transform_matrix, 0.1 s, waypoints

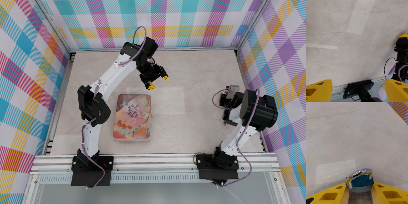R 374 -427 22, 85 -17 -49, -17 -98 3, 24. L 343 -28 209, -4 -50 -86, 35 -82 46, 59. Camera -121 -3 913, 45 1 -89, -1 -100 -1
right matrix: 0.491 -0.171 0.854 0.374 -0.055 -0.985 -0.166 -0.427 0.870 0.035 -0.493 0.022; gripper: 0.024
left matrix: 0.935 0.352 -0.037 0.343 0.287 -0.816 -0.502 -0.028 -0.207 0.459 -0.864 0.209; gripper: 0.059

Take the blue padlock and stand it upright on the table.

right matrix: 0.502 -0.182 0.845 0.365 -0.092 -0.983 -0.157 -0.424 0.860 0.001 -0.510 0.011; gripper: 0.000
left matrix: 0.936 0.350 -0.041 0.343 0.285 -0.820 -0.496 -0.028 -0.207 0.452 -0.868 0.207; gripper: 0.060
